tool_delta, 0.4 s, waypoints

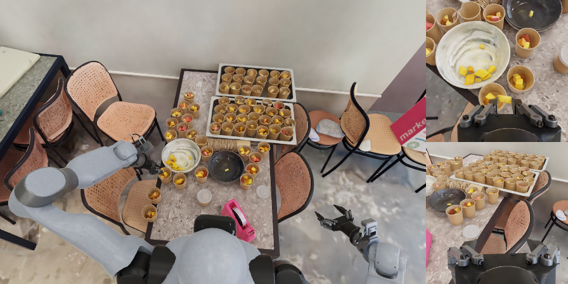R 486 1037 369, -24 60 76, 95 -1 31, 90. L -228 1130 589, 34 91 22, 54 0 -84, 24. Camera 1298, 2 83 56, 100 -2 0

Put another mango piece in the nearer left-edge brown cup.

L406568514495466543493
